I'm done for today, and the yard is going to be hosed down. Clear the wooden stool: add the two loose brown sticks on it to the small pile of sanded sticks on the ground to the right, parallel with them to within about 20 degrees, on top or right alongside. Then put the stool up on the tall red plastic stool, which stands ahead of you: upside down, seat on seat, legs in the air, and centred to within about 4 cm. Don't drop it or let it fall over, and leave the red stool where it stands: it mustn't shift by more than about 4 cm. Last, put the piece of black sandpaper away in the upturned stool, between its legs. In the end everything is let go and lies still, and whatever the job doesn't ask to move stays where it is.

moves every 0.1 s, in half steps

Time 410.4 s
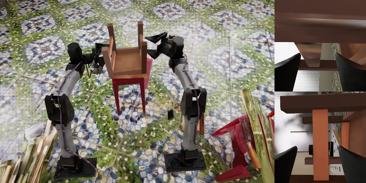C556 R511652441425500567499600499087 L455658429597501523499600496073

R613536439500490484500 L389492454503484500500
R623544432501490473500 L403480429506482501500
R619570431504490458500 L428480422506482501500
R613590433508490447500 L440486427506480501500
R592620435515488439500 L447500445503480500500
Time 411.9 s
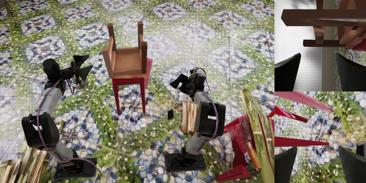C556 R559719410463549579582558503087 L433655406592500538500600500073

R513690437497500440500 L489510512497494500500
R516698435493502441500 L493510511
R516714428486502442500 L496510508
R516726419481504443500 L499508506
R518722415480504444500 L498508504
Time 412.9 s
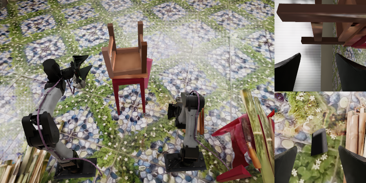C556 R567780397502554584600504495087 L432656407591501541500600499073

R489612478487494490500
R487592475488492495500
R484582471488490495500
R482564468487490497500
R482552466487490497500
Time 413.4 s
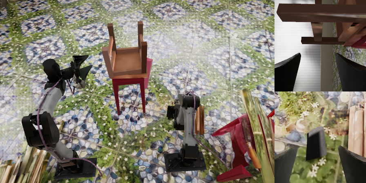C556 R568790399504554584600501494087 L432656407591501541500600499073

R481542464487490497500
R481542464487490497500
R480542462486490499500
R480542462486490499500
R483536467489492499500
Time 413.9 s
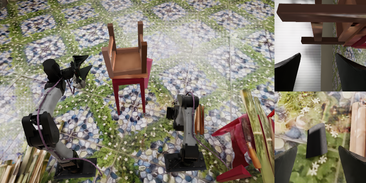C556 R567793397503556583600500496087 L432656407591501541500600499073

R488522476492494499500
R493512485
R495504491
R496504493
R496502495
R497502497
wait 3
R499512506
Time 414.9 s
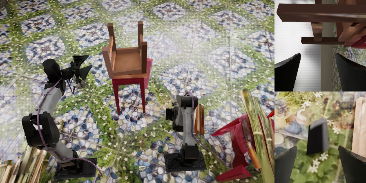C556 R566795395502558581600499498087 L432656407591501541500600499073

R499524514
R498540517
R498542525
R499538521
R500534516
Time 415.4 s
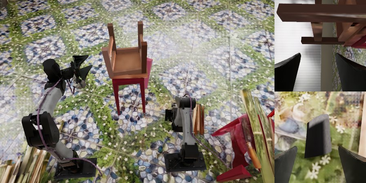C556 R565804396502560580600499498087 L432656407591501541500600499073

R500524513
R500516513
R500504516506500501500
R500498516506500501500
R502498512
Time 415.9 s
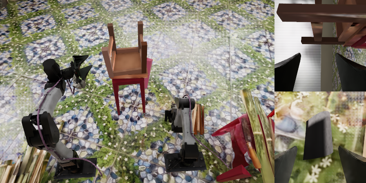C556 R565807396501560580600500498087 L432656407591501541500600499073

R502498512
R502498512
R502498512
R502498509
R501498504
hold
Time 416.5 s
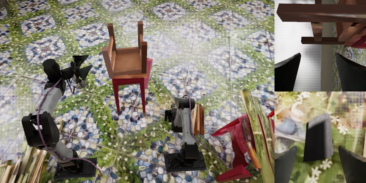C556 R565807397501559581600500499087 L432656407591501541500600499073

hold
R501498502502502499460
R501498502502502499460
R501498502500502500466
R501498502500502500476
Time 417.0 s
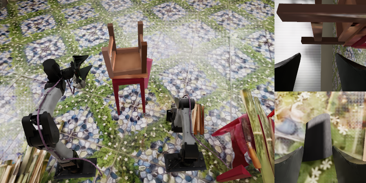C556 R565806397501559581600500499060 L432656407591501541500600499073

R500496503500500500476
R500496503500500500476
R499472498
R501446494
R496400493
R493360498507500499490
R480332498513500500490
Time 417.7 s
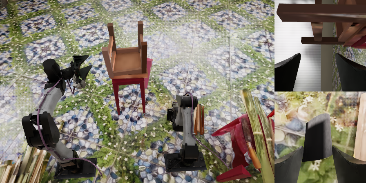C556 R564793394501560580600500500060 L432656407591501541500600499073

R471324487514500501490
R463328474514500501490
R457332470517502502490
R454336466517502502490
R452334467517504502490
